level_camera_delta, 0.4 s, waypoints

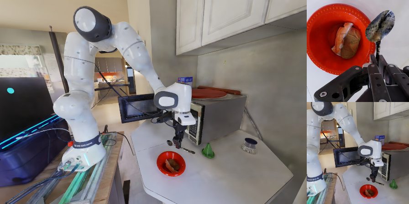R 127 392 453, -3 100 -1, 54 2 84, 10. Camera 493, -1 28 96, 100 4 0

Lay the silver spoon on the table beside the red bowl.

R413534605500500497491
